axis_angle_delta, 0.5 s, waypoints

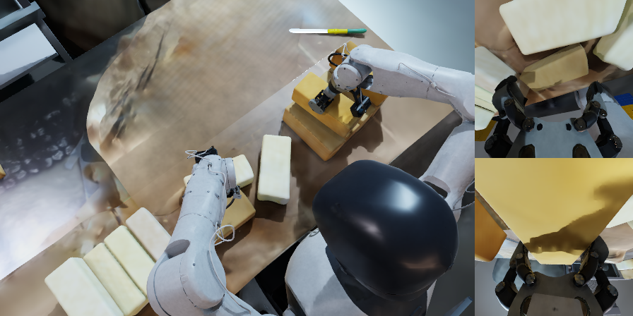R 439 -381 178, 18 4 -98, -18 98 0, 106. L 399 104 167, 4 -1 -100, -47 -88 -1, 120. Camera 158 218 1257, 26 -21 -94, -62 -78 0

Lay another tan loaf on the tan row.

right position: 0.3 -8.4 -0.1; rotation: -0.06 0.09 -0.99 4.9; gripper: 6.5
left position: -0.4 -14.6 -2.2; rotation: -0.28 -0.32 -0.90 10.3; gripper: 12.0
